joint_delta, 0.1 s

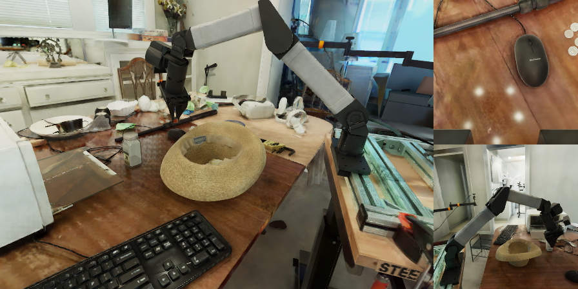R joints 2 142 123 -51 21 41, 534 -15 131, 34 -35 -87, -68 -73 2, 13. Camera 169 671 389, 27 -87 -41, -95 -32 5

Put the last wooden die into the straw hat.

R540348331561495452487
